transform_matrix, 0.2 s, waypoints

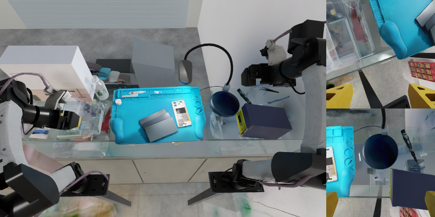R 280 -351 301, 47 2 -88, 0 -100 -2, 94. L 193 320 188, 30 -41 -86, -29 -90 32, 58. Camera -114 2 762, 52 -3 -85, -2 -100 2
right matrix: 0.884 0.005 0.467 0.280 -0.005 -1.000 0.020 -0.351 0.467 -0.020 -0.884 0.301; gripper: 0.094
left matrix: 0.908 -0.286 0.305 0.193 -0.148 -0.902 -0.405 0.320 0.391 0.323 -0.862 0.188; gripper: 0.058

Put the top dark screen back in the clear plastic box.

right matrix: 0.886 0.007 0.463 0.280 -0.001 -1.000 0.017 -0.351 0.463 -0.016 -0.886 0.301
left matrix: 0.844 -0.507 0.176 0.191 -0.450 -0.847 -0.282 0.250 0.292 0.158 -0.943 0.198; gripper: 0.072
